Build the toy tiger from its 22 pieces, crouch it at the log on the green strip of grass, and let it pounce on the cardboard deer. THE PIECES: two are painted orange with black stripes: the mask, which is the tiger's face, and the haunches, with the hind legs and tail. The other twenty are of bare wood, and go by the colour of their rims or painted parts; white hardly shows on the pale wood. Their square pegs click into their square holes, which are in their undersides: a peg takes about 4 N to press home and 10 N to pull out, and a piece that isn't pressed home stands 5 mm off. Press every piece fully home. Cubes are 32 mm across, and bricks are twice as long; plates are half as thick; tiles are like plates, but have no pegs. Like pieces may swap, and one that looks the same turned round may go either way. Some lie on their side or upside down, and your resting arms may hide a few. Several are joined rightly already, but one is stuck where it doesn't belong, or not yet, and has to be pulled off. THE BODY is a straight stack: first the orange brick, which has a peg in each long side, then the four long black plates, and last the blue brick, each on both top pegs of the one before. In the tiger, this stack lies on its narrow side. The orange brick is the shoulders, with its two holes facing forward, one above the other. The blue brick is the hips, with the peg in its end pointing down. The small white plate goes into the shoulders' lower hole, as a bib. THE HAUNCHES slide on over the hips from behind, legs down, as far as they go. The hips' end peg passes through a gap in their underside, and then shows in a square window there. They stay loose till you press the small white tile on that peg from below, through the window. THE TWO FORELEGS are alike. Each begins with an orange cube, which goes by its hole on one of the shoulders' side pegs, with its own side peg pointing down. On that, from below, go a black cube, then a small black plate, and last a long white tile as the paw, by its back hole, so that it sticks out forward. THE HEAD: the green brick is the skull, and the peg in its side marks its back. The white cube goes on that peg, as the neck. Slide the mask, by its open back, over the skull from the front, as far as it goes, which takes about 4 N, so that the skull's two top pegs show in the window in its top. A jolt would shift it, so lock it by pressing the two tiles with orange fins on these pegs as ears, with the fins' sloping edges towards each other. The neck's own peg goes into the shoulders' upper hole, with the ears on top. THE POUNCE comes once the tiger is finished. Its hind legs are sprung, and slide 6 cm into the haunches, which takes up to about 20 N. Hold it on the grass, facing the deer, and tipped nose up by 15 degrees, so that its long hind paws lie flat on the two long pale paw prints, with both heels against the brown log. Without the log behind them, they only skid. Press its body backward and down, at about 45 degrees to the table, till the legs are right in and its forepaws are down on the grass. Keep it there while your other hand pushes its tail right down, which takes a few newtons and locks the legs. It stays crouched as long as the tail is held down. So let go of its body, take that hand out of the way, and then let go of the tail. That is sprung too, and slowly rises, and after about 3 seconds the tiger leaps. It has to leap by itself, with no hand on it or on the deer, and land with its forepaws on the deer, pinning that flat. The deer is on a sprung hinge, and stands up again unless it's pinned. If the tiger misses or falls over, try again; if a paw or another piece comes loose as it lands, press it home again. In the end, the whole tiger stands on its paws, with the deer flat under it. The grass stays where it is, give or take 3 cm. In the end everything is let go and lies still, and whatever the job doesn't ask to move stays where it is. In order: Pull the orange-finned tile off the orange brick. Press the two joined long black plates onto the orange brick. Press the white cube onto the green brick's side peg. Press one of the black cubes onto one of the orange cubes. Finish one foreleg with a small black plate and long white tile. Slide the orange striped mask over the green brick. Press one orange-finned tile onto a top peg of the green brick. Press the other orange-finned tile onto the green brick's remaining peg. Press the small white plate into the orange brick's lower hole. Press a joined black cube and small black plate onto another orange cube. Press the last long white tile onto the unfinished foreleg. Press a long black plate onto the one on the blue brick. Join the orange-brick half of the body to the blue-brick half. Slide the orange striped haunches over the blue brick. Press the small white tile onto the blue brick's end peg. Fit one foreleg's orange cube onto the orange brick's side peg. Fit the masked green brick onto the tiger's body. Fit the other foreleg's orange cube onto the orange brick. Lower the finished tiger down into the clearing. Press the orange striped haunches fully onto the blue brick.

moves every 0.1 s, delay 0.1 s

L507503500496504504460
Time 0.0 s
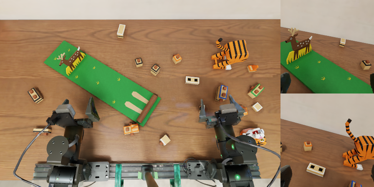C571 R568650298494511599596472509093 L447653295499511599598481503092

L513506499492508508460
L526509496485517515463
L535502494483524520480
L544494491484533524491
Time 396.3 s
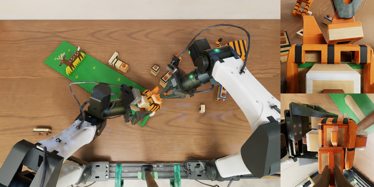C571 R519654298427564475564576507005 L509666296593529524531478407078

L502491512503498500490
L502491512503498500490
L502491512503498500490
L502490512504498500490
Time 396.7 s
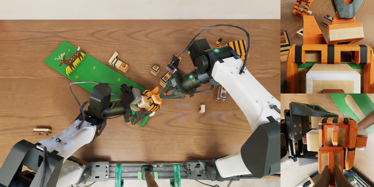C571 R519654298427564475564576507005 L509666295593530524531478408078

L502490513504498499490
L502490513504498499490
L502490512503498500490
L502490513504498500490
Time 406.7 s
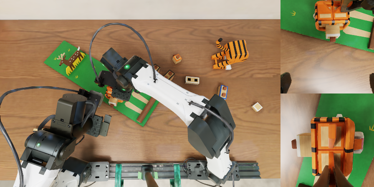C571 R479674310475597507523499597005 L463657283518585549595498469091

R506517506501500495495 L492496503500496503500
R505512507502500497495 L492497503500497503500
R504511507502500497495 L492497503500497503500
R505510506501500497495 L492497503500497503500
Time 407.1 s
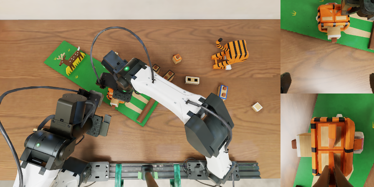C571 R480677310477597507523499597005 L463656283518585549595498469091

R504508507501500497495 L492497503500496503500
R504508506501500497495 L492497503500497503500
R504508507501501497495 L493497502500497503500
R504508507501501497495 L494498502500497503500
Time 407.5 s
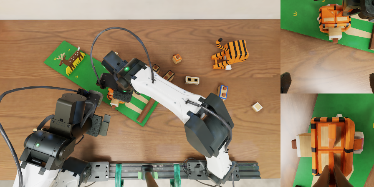C571 R480677310477597507523499597005 L463656283517585550595498470091

R504508507501501497495 L494498502500497503500
R504508507501501497495 L495498502500498503500
R504508507501501497495 L495498502500498502500
R503506506 L496498502
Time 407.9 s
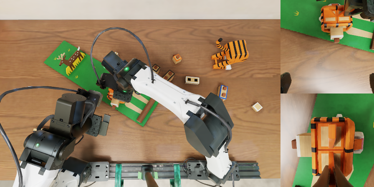C571 R480677310477597507523499597005 L462656283516585550596499471091

R502503505 L496498502
R502503505 L496498502
R502503505 L496498502
R502503505 L496498502
R502503505 L496498502
R501503505 L496498501
R501503504 L496499501
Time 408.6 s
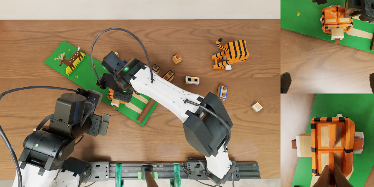C571 R480678310478597507523498597005 L462655283516585550596500471091

R502502503 L497499501
R502502503 L498500500
R502502503
R502502503
R502502502
R502502502500500499529
R502502502500500499529
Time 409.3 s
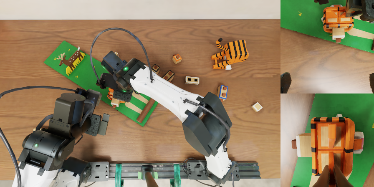C571 R480678311478597507522498597010 L461655283515585551596500472091

R502501502500500500518
R500497502
R499496501
R499496501
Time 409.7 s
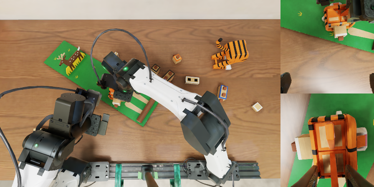C571 R481680311480598507523497597033 L461655283514585551596501472091

R499496501
R499496501
R502485499
R504473498
R514454505502504503500 L506497496499507501468
R519436514505508506500 L513494491499514501468
R534426527507517508500 L527487486499528501485
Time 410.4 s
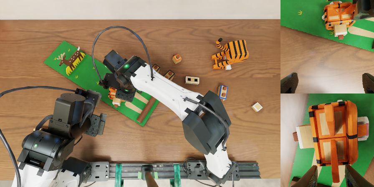C571 R485677311485599504525500597033 L461655283514586550596501471068

R543420536510523511500 L539484480499540502500
R552422536511527511500 L559483494499549501500
R558428531510529510500 L572485508499552500500
R560432523509529509500 L581494518498549500500
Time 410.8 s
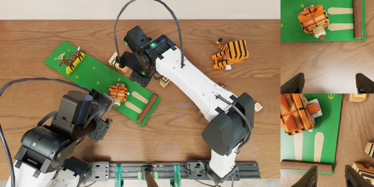C571 R502660323483598513547496588033 L472649281527587541580503440060

R562434519509530509500 L583500519499546499500
R564434513510530509500 L583506516500542498500
R566434508511531508500 L583508514501538497500
R567434501511531508500 L582515513500534497500
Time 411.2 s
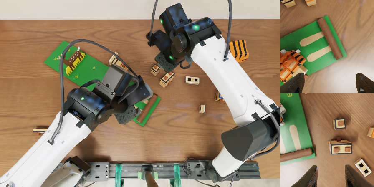C571 R525645330485596524573495569033 L498651291539589523548502412060

R567435496512532508500 L581519512500530497500
R564439490512531508500 L579525511500527497500
R561443485512530507500 L578529509499525496500
R553448481511527507500 L576535504499523496500
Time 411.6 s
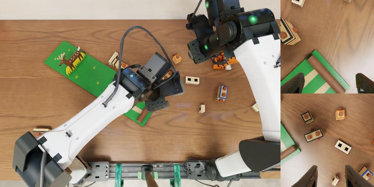C571 R551629330492593536593495536033 L526659300545589511520502402060

R547453479511524506500 L574540500499523497500
R538459479511521505500 L568543493499521497500
R531463479510518504500 L564545491499520497500
R522469480508514504500 L554543487498518497500
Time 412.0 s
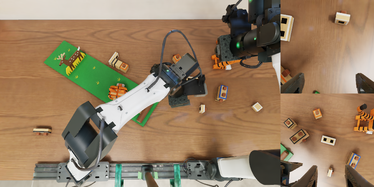C571 R565621326497591542599496515033 L546672304547588504505501400060

R516473483508511503500 L548540485498517497500
R508477487507507503500 L538535484498513497500
R502480489506504502500 L533531484499511497500
R500482491506502502500 L525526484499508498500
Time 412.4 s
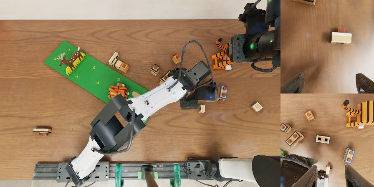C571 R571617324500590544600497505033 L559685303548588498494501400060

R499483492506502502500 L520522485499507498500
R499483492506502502500 L514515486498506499500
R498483492506501502500 L510509487498505499500
R498483491506501501500 L509506488498505499500
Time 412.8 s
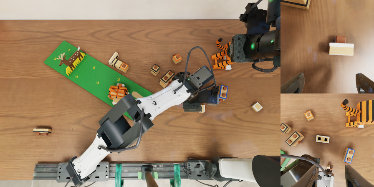C571 R571617323500590544600497505033 L563690302548588497492501400060

R498483492506501501500 L508506487498505499500
R498483492506501501500 L507506487498505499500
R498483492506501502500 L506507486498505499500
R498483492506501502500 L506507486498505499500
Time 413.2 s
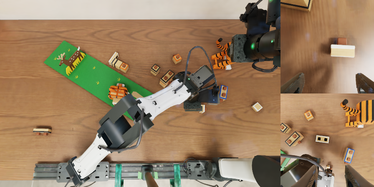C571 R571617323501590544600497504033 L563689303549587498492502400060

R498483492506501502500 L506508486498505499500
R498483492506501502500 L506508486498505499500
R498483492506501502500 L506508486498505500500
R498485492505501501500 L505508486497505500500
R499488494504501501500 L505508486498505500500
R499489495504501501500 L506508486498505500500
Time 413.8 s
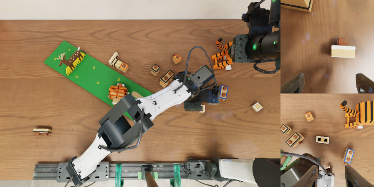C571 R571616323501589546600497504033 L563689303549587498492502400060

R498489495504501501500 L505508486498505500500
R498490495504501501500 L506508486498505500500
R498490495504501501500 L505508486498505500500
R498490495504500501500 L506508486498505500500
R498490495504500501500 L505508486498505500500
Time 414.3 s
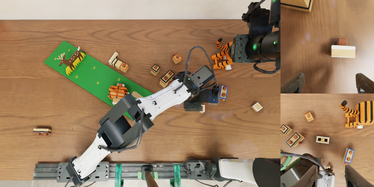C571 R571615323501589546600497504033 L563689303549587498492502400060

R498490495504500501500 L506508486498505500500
R498490495504500501500 L506508486498505500500
R498490495504500501500 L506508486498505500500
R498490495503500501500 L505508486498505500500
R499492496503500501500 L505508486498505500500
R499496498 L505507487498504500500
R499498499 L504507489498504500500
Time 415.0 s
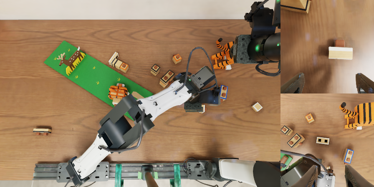C571 R571613321501588548600497503033 L564689302549587497491502400060

R499498499 L503507490498504500500
R499498499 L503507490498504500500
L503507490498504499500
R499498499 L503506490498504499500
R499498499 L503507490498504500500
L503507490498504500500
L503507490498504500500
L503507490498503500500
L503507490498503500500
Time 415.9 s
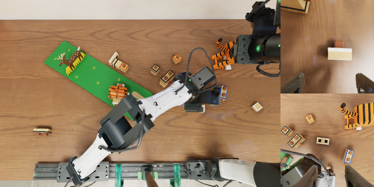C571 R571613321501587549600497503033 L564690302549587497490502400060

L503506490498504500500
L503506490498504500500
L503506490498503500500
L503506491498503500500
L503507491498503500500
L503506490498504500500
L503506490498504500500
L503506491498503500500
L503506491498503500500
L503506490498503500500
L503506490498503500500
L503507490498504500500
L503507491498503500500
L503506491498503500500
L503506490498503500500
L503506490498503500500
L503507490498504500500
L503506490498503500500
L503506490498503500500
L503507490498503500500
L503506491498503500500
L503507490498503500500
L503506490498503500500
L503506490498504500500
L503506491498503500500
L503506491498503500500
L508512489498504500500
L513518487498504500500
L516523486498504500500
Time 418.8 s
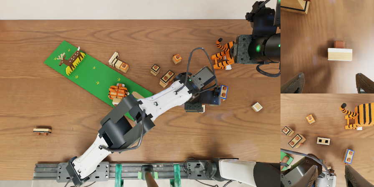C571 R571613321500587549600498503033 L565690302549587497490502401060

L517524487498503499500
L514520490498502499500
L512516492
L509510493
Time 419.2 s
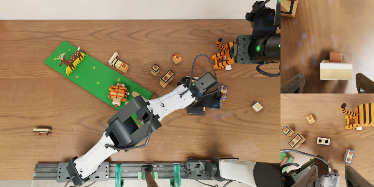C571 R571613321500587549600498503033 L568697300548587495488501401060

L507506493
L506503492
L506503493
L506503493
L506503493
L505504492
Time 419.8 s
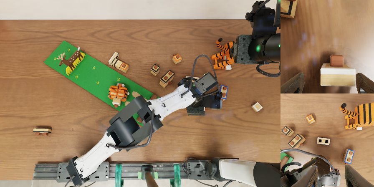C571 R571613321500587549600498503033 L569698300549587495488501401060

L505504492
L505504492
L505505492
L504505492
L504505492
L504505492
L504505492
L504505492
L503505492
L502505493
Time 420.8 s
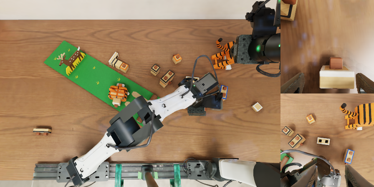C571 R571613321500587549600498503033 L570698299549587495488501401060

L502505494
L502505494
L502505494
L502505494
L502505494
L502505494
L502504494
L501503495
L501501497
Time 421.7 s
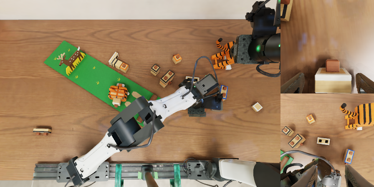C571 R571613321500587549600498503033 L570699298549587494487501401060

hold
hold
R495508506498497499540 L499501500500500500460
R490516511495494498540 L499501500500500500460
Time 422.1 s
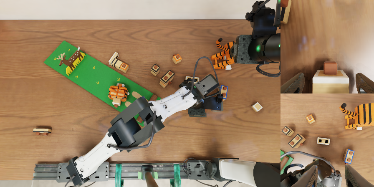C571 R571613321500587549600498503044 L571699298549587494487500401049

R481532519490488496537 L498501500500500500461
R472547526486483494519 L498502499500500501470
R465558529484478493509 L498502499499500501470
R462563526483476492500 L497502499499500501470
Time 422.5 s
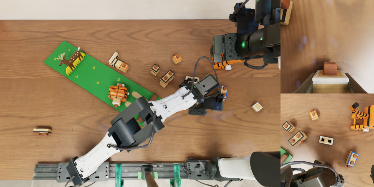C571 R565622327498591541599496514091 L571699298550586494487501401031

R460566520483474492500 L498502499
R458568516484473492500 L498501499
R459569510484473492500 L498501499
R459569505484473492500 L498501500
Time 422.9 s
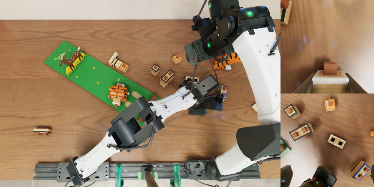C571 R552643335496597523592494539091 L571699298550586494487500401031

R462566500484475493500 L498501500
R465563497485476493500 L498501499
R471557494487479494500 L498501500
R475552493489481495500 L498501500
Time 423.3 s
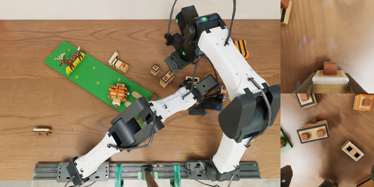C571 R539663335499600507579497561091 L571699298550586494487500401031

R484545493492486496500 L498501500
R490541494494490497500 L498501500
R496534494496494498500 L498501500
R498529495496496498500 L498501500
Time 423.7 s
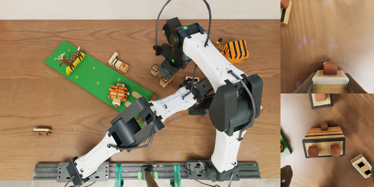C571 R534676335501600501571499570091 L571699298550586494487500401031

R498520494496497498500 L498501500
R497515495497497498500
R497512496497497498500
R497510496497497498500
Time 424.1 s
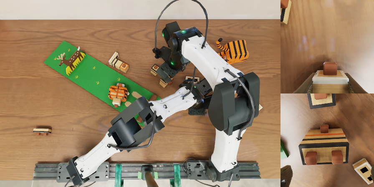C571 R534679334501600500570499571091 L571699298550587494487500401031

R497510496497497498500
R497510496497497498500
R498510496497497498500
R498510496497497498500
R497510496497497498500
R498510496497498498500
R498510496497498498500
R498510496497498498500
R498510496497498498500
R498510496497498498500
R498508497498498498500
R499505498
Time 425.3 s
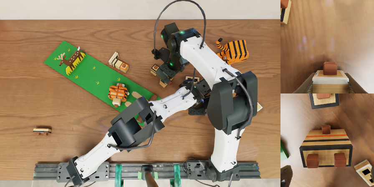C571 R534681334502600499570499572091 L571699298550587494487500401031

hold
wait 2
R498510500500498500500
R494519502501497501500
R494527501501497501500
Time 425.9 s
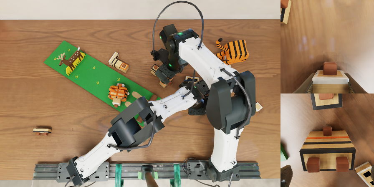C571 R533683334502600500569499573091 L571699298550587494487500401031

R495531499
R498526497
R499520498
R499511499
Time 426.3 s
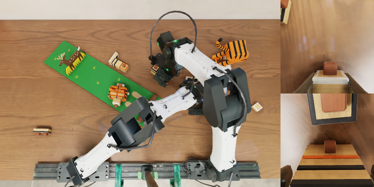C571 R532693334502600500567499574091 L571699298550587494487500401031

R499505500
hold
hold
hold
R499501500500499500460
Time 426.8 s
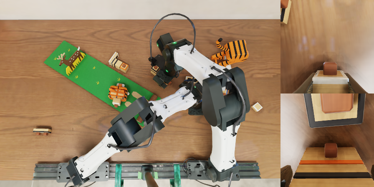C571 R532694334502600500567498574091 L571699298550587494487500401031

R499501500500499500460
R499501500500499500460
R500500500500500500460
R500500500500500500460
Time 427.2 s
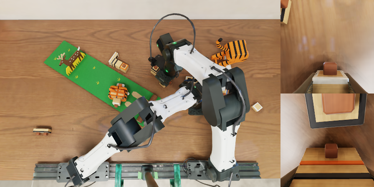C571 R532694334502600500567499574063 L571699298550587494487500401031

R500500500500500500460
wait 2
R499489500
R499478500
R496458511503500501490 L500489500
R491440527508500504490 L500478500
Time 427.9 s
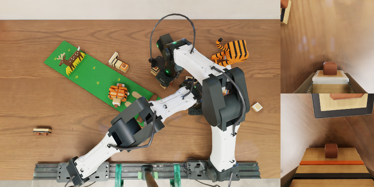C571 R533693331504600496567501574063 L571699298549587493487500401031

R485426547516500507490 L495462510501497494490
R484425552518501507490 L493446521502493486490
R487428548517501507490 L480436528501489478490
R491433543516502507490 L469428537501485472490
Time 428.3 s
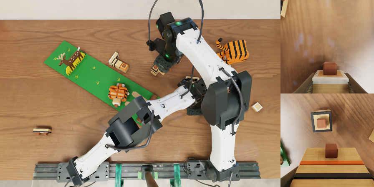C571 R528671343499600508566495575063 L568696298552585493489498401031

R498435535517503507490 L456431531500484471490
R503433530518503507490 L450440521499486472490
R527437519514508505490 L446449505499489474490
R547443513511512504490 L443452498500491474490
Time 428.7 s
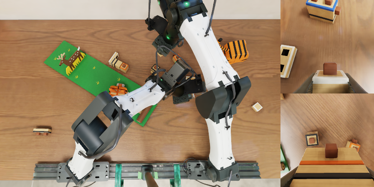C571 R526649353493597525568487572063 L552678310577563508509502400031

R568461503504516502490 L443455490500493476490
R579472496500519501490 L445458485501494477490
R581478482496520500490 L452464480502496480490
R579475471496520500490 L456469477502497483490
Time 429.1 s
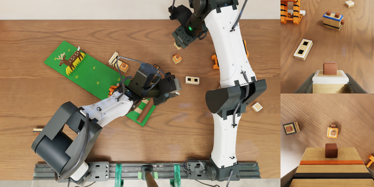C571 R546647354497598521578489561064 L536669309588544517517502402031

R574473463498519500490 L463475478502498486490
R571474458498520500490 L468477480503499488490
R567478452497521501490 L476481483503499491490
R565483449497521501490 L481483486503499493490
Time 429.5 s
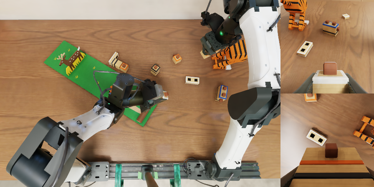C571 R574646341502600508590495542064 L523665302593531520521501402031

R556488447496521501490 L488485491503499494490
R549490447497520501490 L492486496503499496490
R536498457499516500490 L495488498503499497490
R527505466501513500490 L496488499503499497490
